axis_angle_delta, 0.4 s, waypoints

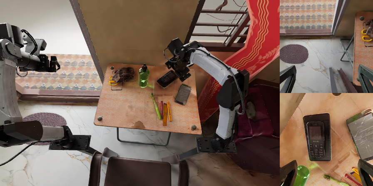R 381 -185 131, 21 -2 -98, -77 -62 -15, 98. L 275 450 308, 49 2 -87, 1 -100 -1, 98. Camera -140 31 835, 48 -1 -88, 2 -100 2

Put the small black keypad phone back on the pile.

right position: -0.1 0.3 -0.4; rotation: 0.85 0.53 0.02 1.0; gripper: 9.8
left position: 0.0 0.0 0.0
